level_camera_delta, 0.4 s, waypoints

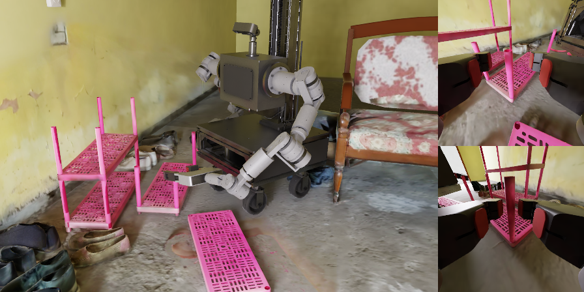R -158 834 2375, -70 24 -68, -68 7 73, 48. L -207 788 1774, -54 26 80, 84 9 54, 106. Camera 1042, 0 34 94, 100 0 0

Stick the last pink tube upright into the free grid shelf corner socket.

R500500502500500499558 L501504499500500500499
